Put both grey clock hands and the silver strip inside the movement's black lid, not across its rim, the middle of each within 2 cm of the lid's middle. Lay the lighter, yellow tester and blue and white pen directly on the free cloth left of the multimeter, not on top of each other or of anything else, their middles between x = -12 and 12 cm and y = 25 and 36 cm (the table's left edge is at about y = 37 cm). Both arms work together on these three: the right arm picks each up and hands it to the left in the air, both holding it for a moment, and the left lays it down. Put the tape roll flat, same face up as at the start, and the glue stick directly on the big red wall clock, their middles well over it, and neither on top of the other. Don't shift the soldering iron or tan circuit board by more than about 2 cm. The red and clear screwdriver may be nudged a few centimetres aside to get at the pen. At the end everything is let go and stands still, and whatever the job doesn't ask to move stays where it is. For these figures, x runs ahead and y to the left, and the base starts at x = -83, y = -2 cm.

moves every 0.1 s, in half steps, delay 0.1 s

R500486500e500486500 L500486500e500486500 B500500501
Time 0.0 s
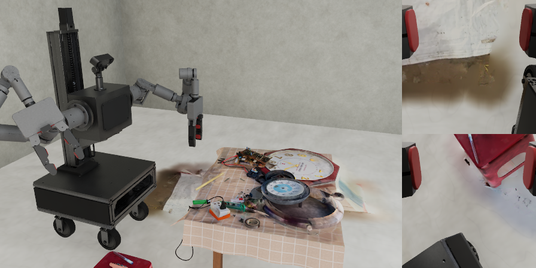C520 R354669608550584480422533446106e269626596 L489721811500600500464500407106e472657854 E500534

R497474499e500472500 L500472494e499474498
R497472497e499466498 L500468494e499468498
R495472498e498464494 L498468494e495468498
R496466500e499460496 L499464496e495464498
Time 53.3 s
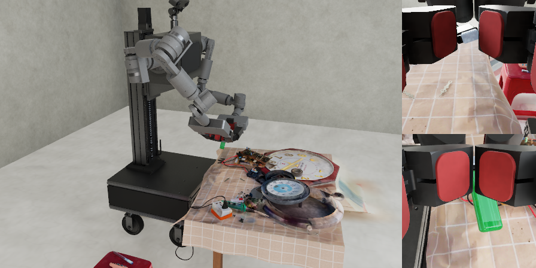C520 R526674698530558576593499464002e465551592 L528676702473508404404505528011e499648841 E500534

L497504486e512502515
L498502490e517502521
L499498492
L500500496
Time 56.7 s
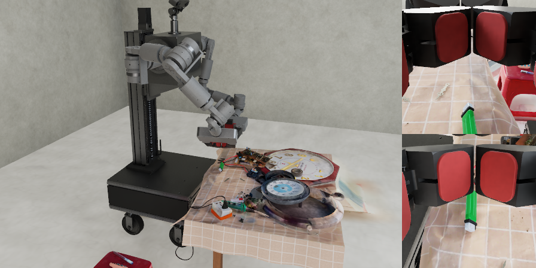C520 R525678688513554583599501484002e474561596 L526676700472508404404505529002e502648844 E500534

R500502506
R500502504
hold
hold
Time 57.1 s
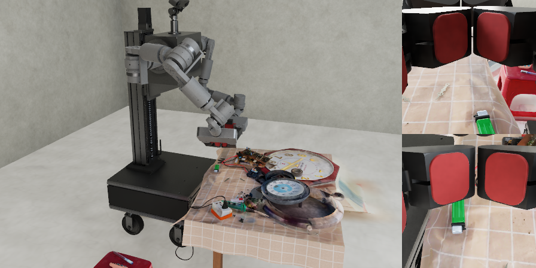C520 R524678689512554583599501484001e474561596 L526676700472508404404505529002e502648845 E500534

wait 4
R496518500499498498540 L508496527
R489536498497498499540 L517494556
R482542498496500501540 L528492583502504499540
R483544496496500501540 L537490601506506498540
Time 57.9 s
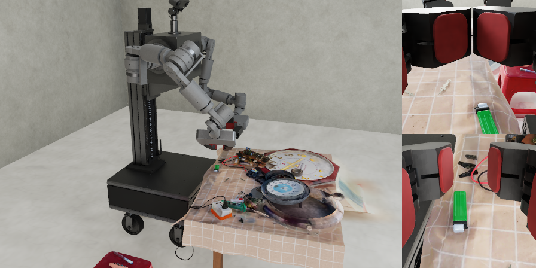C520 R523681690512554583599501485046e474563596 L528675705472508404404506529002e503648848 E500534

R483544496496500500540 L537490606509508496540
R482542498497500499533 L538488603509510496540
R487542494498500501539 L530492583508510499540
R483542496496498501509 L524494561506508500528
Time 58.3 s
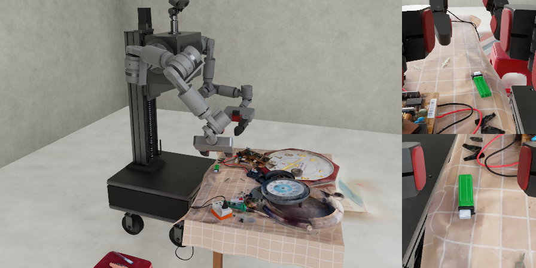C520 R520692689512556582599500485103e475568596 L537673729466515407407505535086e512645861 E500534

R490524497 L513496534504502499515
R497506499 L503496507
hold
hold
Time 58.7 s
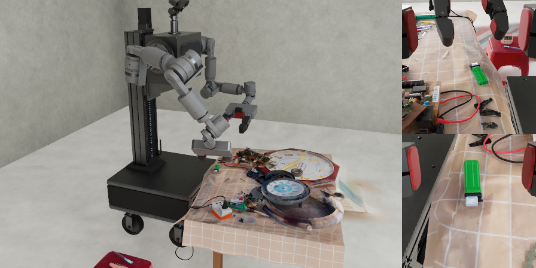C520 R518696688511558581599501486106e475572597 L539672735464517408407505538106e517643865 E500534

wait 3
R503522507500500500460
R505542513500498500460
R504550516500496500479
R502546516500496500487
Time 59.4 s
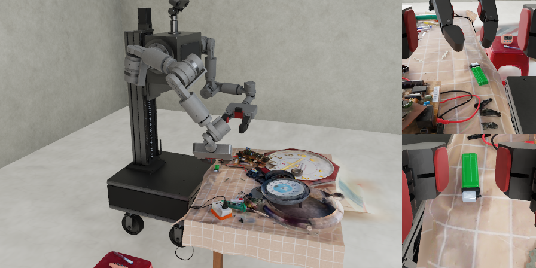C520 R519702689511558581599500486043e476576599 L539672735464517408407505538106e517643865 E500534

R501536514500498500516
R501528513
R500524511500500500507
R498522511500500500506
